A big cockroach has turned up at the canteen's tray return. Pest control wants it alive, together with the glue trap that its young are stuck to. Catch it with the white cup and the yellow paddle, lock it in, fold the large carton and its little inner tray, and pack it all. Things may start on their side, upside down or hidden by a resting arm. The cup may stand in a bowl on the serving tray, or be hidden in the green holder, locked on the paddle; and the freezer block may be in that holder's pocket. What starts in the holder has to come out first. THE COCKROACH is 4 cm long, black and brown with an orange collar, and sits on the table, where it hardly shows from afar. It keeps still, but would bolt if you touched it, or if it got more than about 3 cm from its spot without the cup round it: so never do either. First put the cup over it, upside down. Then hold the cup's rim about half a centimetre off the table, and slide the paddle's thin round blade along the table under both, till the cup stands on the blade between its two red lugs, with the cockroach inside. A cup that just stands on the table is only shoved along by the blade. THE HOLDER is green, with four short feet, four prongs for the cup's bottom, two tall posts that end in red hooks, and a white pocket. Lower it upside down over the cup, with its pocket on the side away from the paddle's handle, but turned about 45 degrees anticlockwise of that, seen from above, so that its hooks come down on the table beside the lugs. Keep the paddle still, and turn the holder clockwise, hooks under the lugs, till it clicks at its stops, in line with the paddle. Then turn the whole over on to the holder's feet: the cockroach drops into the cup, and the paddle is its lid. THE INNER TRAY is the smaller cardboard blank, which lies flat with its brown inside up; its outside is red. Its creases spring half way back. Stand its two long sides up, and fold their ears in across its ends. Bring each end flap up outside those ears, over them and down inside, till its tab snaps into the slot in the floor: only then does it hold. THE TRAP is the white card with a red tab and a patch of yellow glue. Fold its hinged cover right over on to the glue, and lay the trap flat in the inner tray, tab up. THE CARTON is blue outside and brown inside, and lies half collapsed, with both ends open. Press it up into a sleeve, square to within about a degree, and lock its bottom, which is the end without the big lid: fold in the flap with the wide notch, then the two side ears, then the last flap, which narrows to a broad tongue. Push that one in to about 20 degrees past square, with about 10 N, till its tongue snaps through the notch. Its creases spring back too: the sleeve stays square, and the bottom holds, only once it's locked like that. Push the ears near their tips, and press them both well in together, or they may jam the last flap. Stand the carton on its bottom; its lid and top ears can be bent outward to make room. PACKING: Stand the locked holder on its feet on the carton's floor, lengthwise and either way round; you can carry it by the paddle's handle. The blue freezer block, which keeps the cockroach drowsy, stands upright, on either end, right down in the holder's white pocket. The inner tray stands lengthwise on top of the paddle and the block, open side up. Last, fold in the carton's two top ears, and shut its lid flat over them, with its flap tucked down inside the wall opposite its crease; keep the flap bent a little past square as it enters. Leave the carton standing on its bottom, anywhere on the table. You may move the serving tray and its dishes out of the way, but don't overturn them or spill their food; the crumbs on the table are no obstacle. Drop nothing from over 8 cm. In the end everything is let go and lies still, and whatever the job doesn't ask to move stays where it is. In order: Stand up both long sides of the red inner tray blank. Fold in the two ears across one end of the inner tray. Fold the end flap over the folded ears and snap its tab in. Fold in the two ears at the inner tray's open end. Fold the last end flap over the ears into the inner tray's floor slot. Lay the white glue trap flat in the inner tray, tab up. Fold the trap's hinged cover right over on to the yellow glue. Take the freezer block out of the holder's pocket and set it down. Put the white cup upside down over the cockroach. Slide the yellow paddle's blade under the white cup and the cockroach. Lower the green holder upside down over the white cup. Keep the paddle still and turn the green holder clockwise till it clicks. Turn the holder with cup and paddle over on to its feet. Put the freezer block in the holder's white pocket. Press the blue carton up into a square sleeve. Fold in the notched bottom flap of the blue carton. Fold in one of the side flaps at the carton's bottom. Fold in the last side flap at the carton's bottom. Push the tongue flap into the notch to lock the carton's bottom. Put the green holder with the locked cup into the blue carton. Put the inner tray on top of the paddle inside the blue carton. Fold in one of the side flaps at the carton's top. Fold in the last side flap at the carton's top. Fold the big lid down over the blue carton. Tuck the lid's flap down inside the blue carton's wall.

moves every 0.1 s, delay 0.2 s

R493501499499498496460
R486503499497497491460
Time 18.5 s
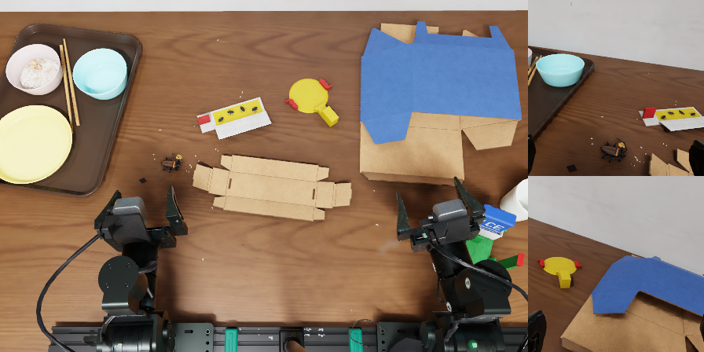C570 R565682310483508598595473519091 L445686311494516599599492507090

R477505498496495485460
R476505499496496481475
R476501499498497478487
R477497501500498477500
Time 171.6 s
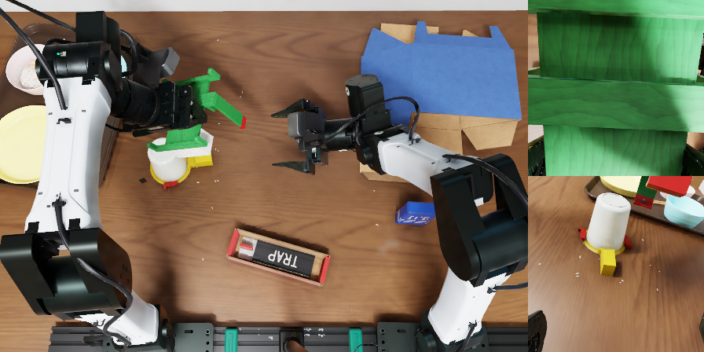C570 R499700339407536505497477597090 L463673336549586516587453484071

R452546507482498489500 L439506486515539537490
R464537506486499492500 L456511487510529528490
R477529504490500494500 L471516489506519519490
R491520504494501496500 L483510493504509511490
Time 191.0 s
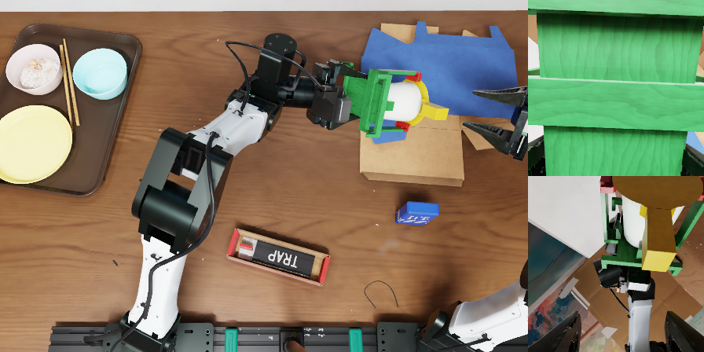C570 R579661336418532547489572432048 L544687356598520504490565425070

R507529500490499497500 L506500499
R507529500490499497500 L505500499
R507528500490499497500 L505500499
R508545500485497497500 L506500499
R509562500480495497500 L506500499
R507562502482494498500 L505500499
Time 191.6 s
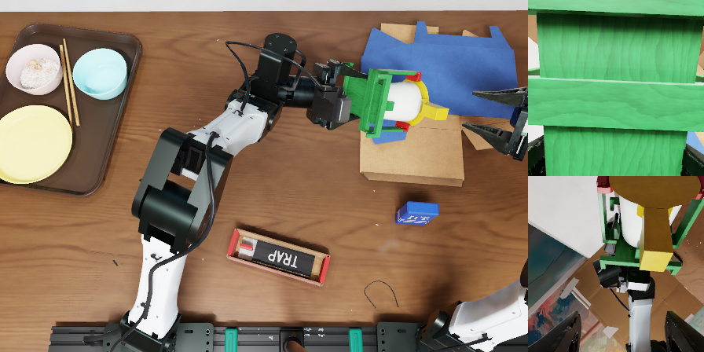C570 R579662336417532546488570430048 L544687356598520504490565425070

R502551502486493498500 L505500499
R500535500490494498500 L506500499
R500528499492495497500 L505500499
R497513501497496497500 L505500499
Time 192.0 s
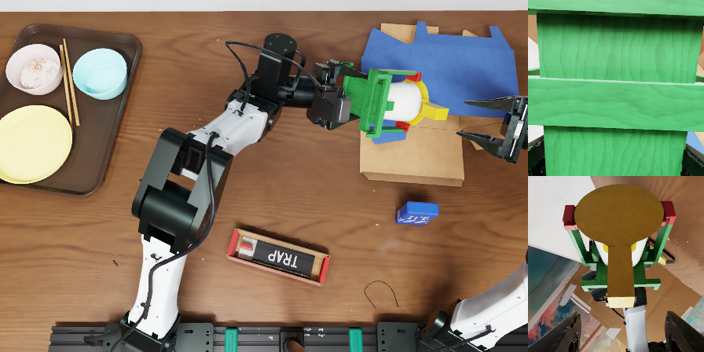C570 R580672338415534541488562423048 L544687356598520504490565425070

R493499503502498499500 L506500499
R493500502 L505500499
R494503500 L505500499
R496509499496498498500 L506500499
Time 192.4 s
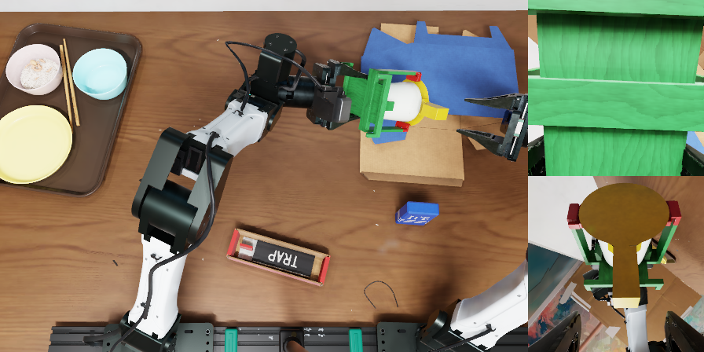C570 R580670338415533542488564424048 L544687356598520504490565425070

R497514499495497498500 L505500499
R497514499495497497500 L505500499
R497514499495497497500 L505500499
R497515499495497497500 L505500499
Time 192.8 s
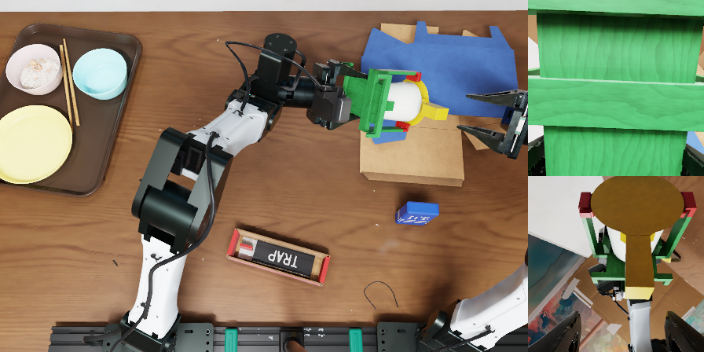C570 R580668339415531543487566426048 L544687356598520504490565425070

R498515499495497497500 L506500499
R498515499495497497500 L505500499
R498515499495497497500 L504501499
R497516499495497497500 L503501500
R497516499495497497500 L503501501
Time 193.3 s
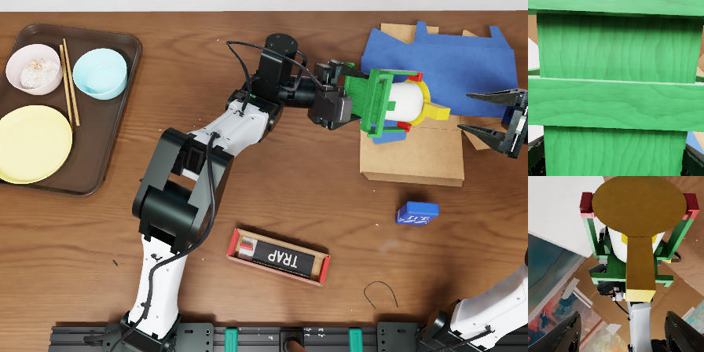C570 R580668339415531543487567427048 L544686355598519503490564424070

R497516499495497497500 L503501500
R497516499495497498500 L503501500
R497516498495497498500 L503501501
R499516499495498497500 L503501501
R499516499495498497500 L503501500
R499516498494498498500 L503502500
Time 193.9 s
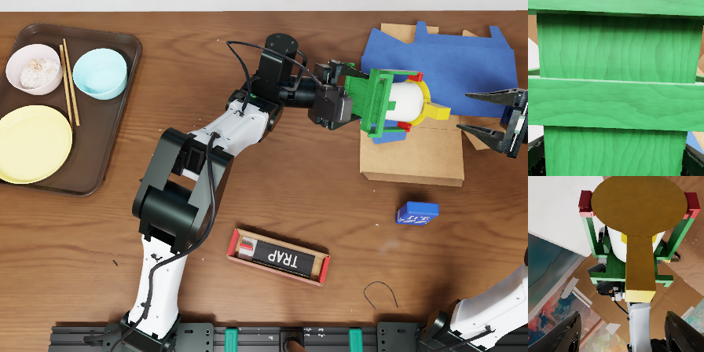C570 R579668339415531542487567426048 L544686356598519503490564424070

R499516498494498498500 L503502500
R499516498495498498500 L503502500
R499516498495498497500 L503502500
R499516498495498498500 L503502500
R499516498494498498500 L503502500
R499516498494498498500 L502502500
R499516498495498498500
R499516498495498498500
R499516498495498498500
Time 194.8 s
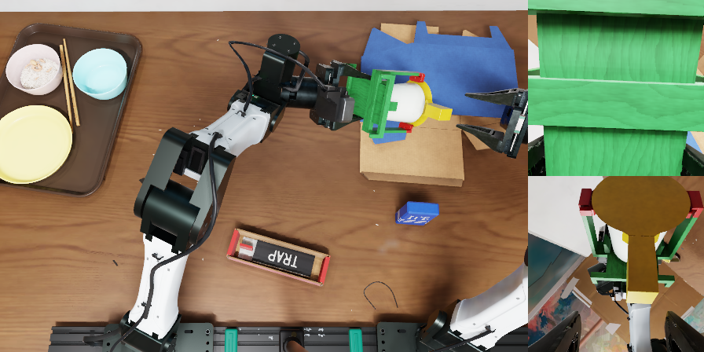C570 R579668339415531542487567426048 L545686355598519503490564424070

R499516498495498498500
R496525498491496497500
R493534497487494496500
R488537501488495496500
R486537505489496496500
R483536505488499498500
R480535503487500499500
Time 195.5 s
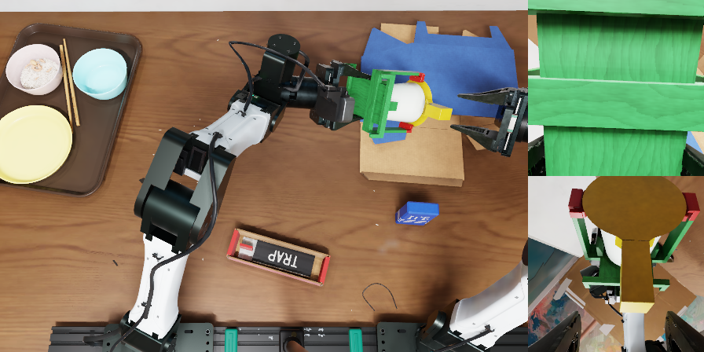C570 R577670340414533539492567426048 L545687355598519503490564424070

R484529499486501500500
R488522496487501499500
R494513495491502499500
R496507496494502500500
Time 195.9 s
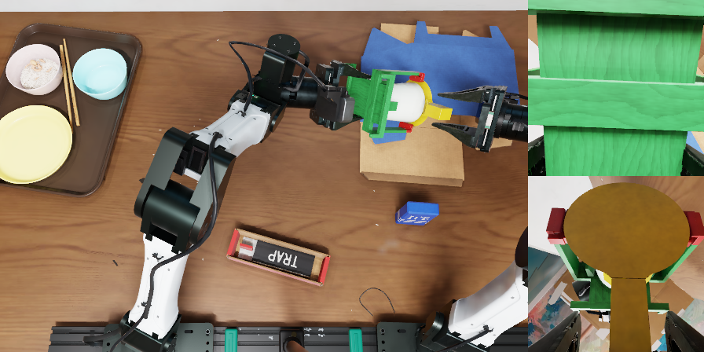C570 R571675343414534538493565424048 L545687355598519503490564424070

R497508495495501500500
R497511495494500499500
R497515495494500499500
R497515496494500499500
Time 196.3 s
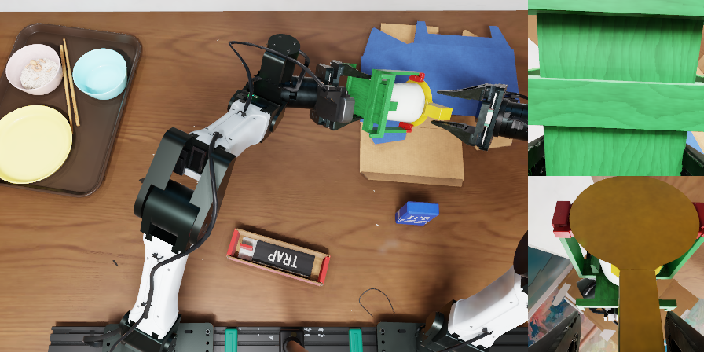C570 R571673344414534539491565424048 L545687355598519503490564424070

R497515496494500499500
R497515495495499499500
R497515495495499499500
R497515495495499499500
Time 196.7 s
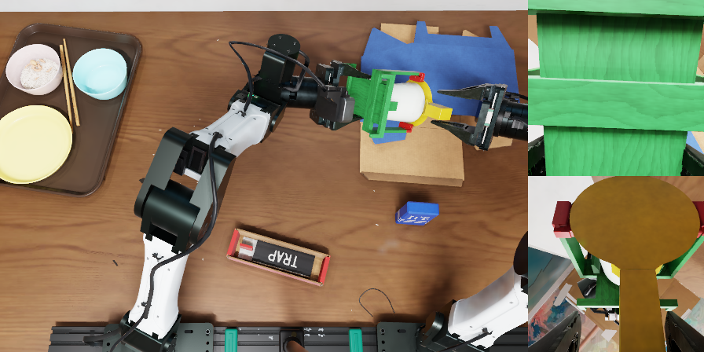C570 R571673344414534539490564424048 L545687355598519503490564424070

R497515495495499499500
R497515495495499499500
R497515495495499499500
R497515495495499499500
R497515495495499499500
R498514496495499499500
R499512498496500498500
R500510499497500498500
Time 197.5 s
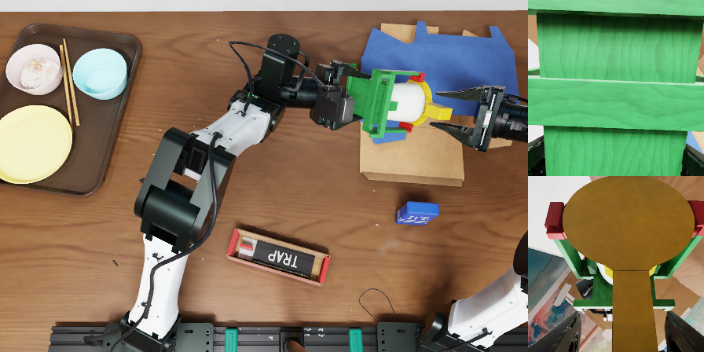C570 R570674343414534538490563423048 L545687355598519503490564424070

R500509498497500498500
R501507500
R501507500
R501507500
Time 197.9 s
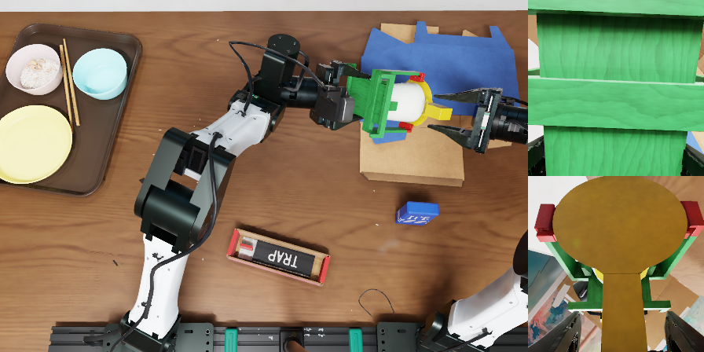C570 R570675342414535538491562422048 L545687355598519503490564424070

R501507500
R501507500
R501507500
R501506500
R500505500
R500505500
R500504500
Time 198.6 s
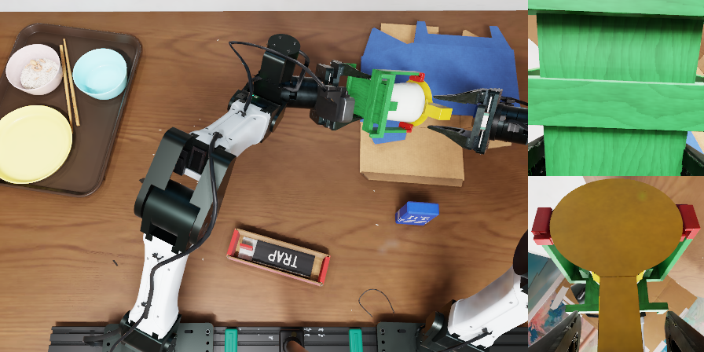C570 R570676342415536537492562422048 L545687355598519503490564424070

R501504500
R501503500
R501503501
R501503501499500500460
R501503501499500500460
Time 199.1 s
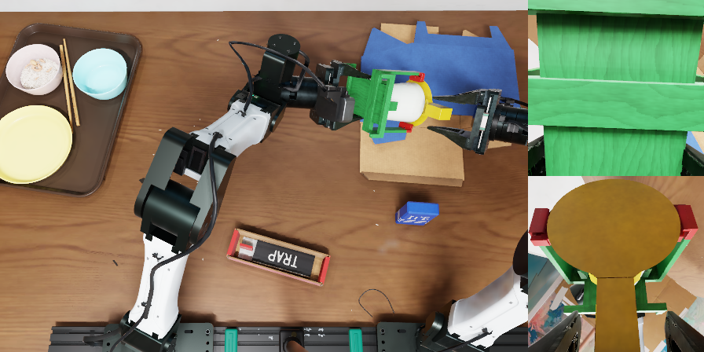C570 R570676342415536537492562422048 L545687355598519503490564424070

R501503501499500500474
R501504500498500500481
R501504500498500500481
R501504501499500500481
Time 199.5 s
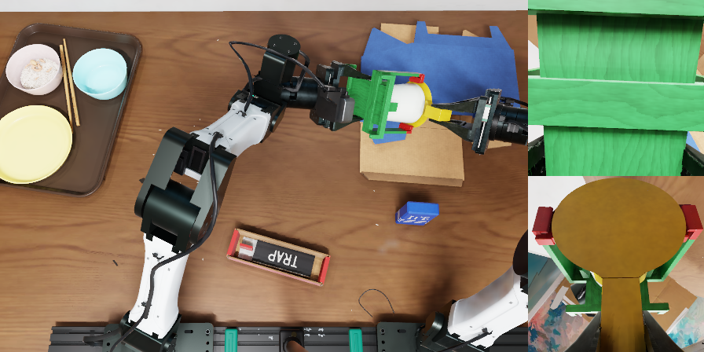C570 R570676342414536537492562422020 L545687355598519502489564423070

R501504501
R501504501
R501504501
R501504501
R501504501
R501504501
R501504501
R501504501
R501504501
R501503501
R501503501
R501502500
R501502500
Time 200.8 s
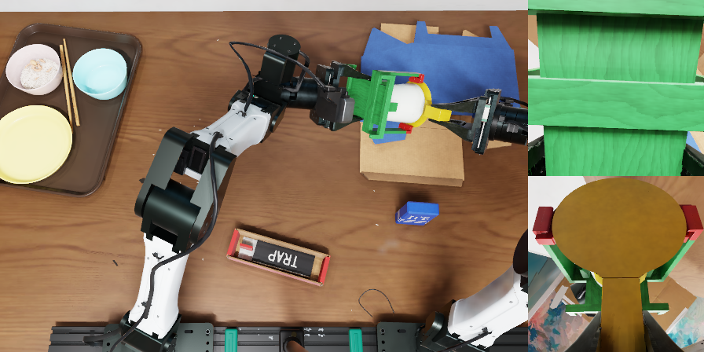C570 R570676343414535537492562422020 L545687355598519503490564424070

R501502500
R501502500
R501502500
R501502500
R501502500
R501502500
R501502500
R501502500
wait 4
R500491501503501501490 L500505498498501501521
R499481503507501504490 L500511496496502502521
R498476503509500505490 L487514494494501502514
R497470503511500507490 L473519492492501503500
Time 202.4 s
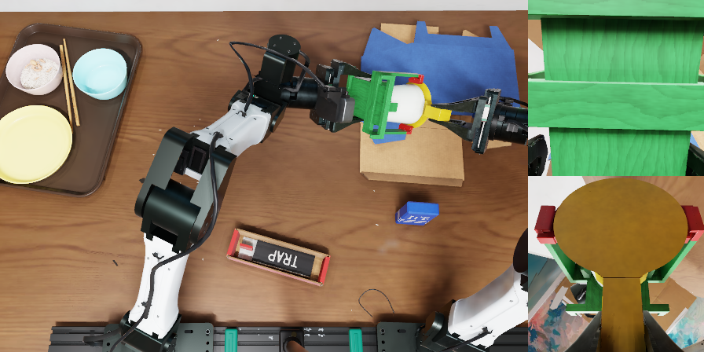C570 R570677343415536537492561421020 L545687356598519503490564424083

R497470503512500506490 L459515489491501503500
R496470503512499506490 L448508489493501502500
R506463496515500498490 L441502484490493501500
R516455489519500489490 L437501477486485502500
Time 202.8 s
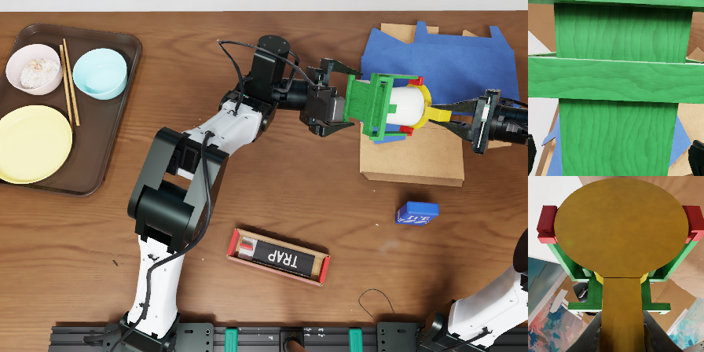C570 R570677343415537537492561421020 L538689356597522504490559420090

R533446482525500475490 L434505471478477504500
R544437478531499464490 L432509472473472505500
R549436475533498457490 L431512475471469506500
R550442473531496454490 L430516475470467506500
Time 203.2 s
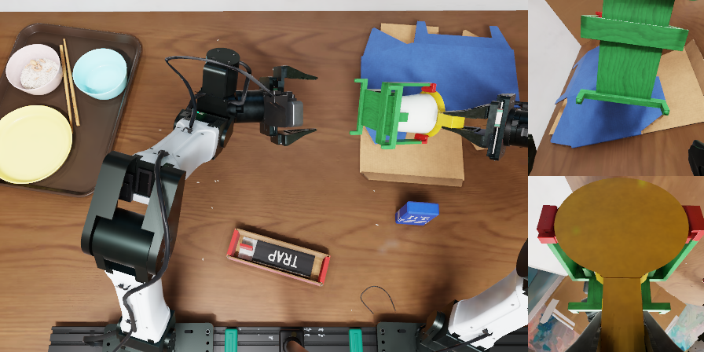C570 R577674337421548537500561421020 L518685350595525519504551414090

R550448471528496453490 L431518476470466506500
R550452469526496453490 L431518475471466505500
R547465464524495452490 L431518476472466505500
R542477459522494451490 L430518475472466505500
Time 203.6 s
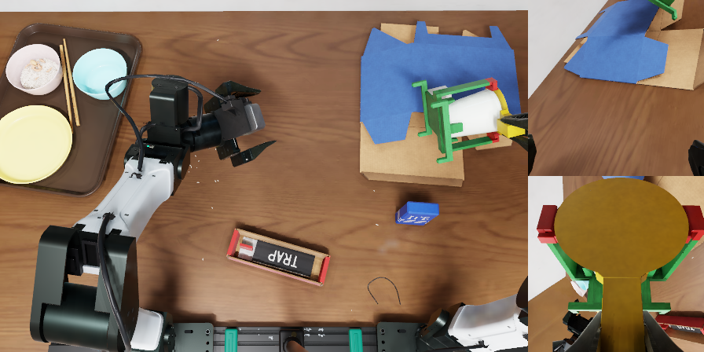C570 R597661327451572550534568435020 L492683342580540545537526411090

R532497455519494454490 L431514477473467505500
R524513453515494458490 L431510479475467504500
R518523453512494460490 L431510481475468504500
R517526455512493460490 L431508483476468505500
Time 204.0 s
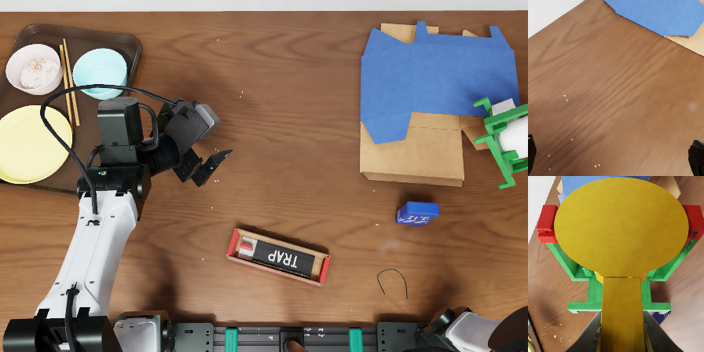C570 R611663311487579560563554444020 L469683334557559557568506426090

R515525457512492460490 L451508487481477503500
R514523459512491460490 L471508490487485502500
R513523460512491459490 L488508493492493500500
R512522462512489459490 L495509494494497499500
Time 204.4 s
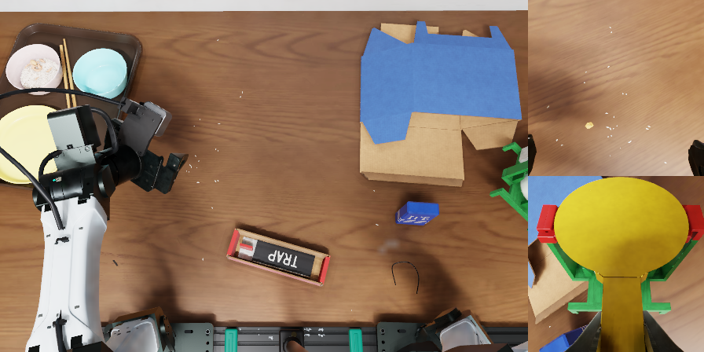C570 R618678294517575564577530444020 L451683330538572558585497448090

R508519473510487463490 L498509494495499498500
R505515483509485467490 L499509494495499498500
R500510498509485476490 L500509494495499498500
R497507506509487483490 L500509494495500498500
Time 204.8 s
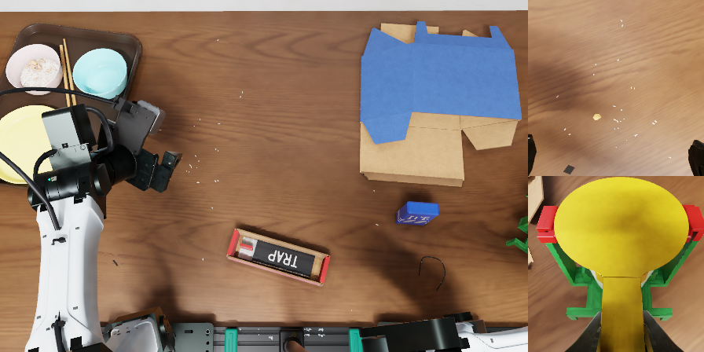C570 R624691279538566565582510443020 L450683330535573558587498450090

R497505511508489488490 L501509494495500498500
R498506509507492491490 L501509494495500498500
R498503507506494493490 L501509494495500498500
R497501507506495494490 L501509494496500498500
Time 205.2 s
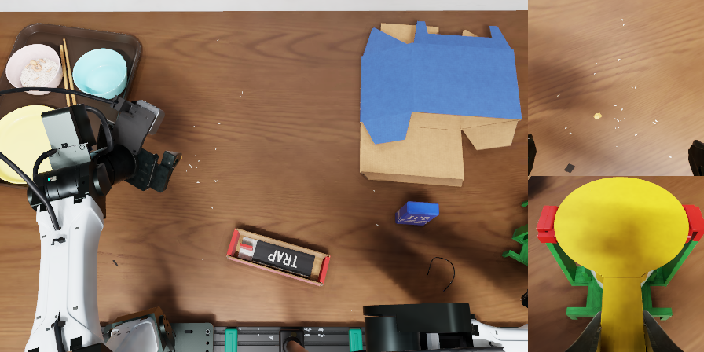C570 R624701277540561568586501449020 L450683330535573558587498451090

R498495507506495494490 L501509494496500497500
R497493506505496495490 L501509494496500497500
R500488506505496494490 L502509494495501497500
R502484506505496493490 L502509494495501497500
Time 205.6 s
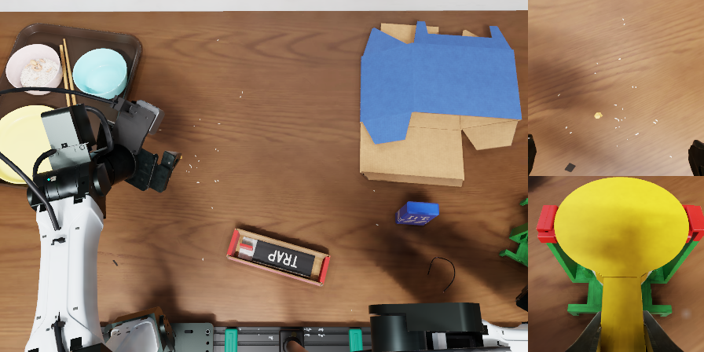C570 R624703277540560569586500450020 L450683330535574558587498451090

R501493503503498497490 L499500498500500499500
R500501500501500500490 L496492502504499501500
L496494501503499501500
L497500499
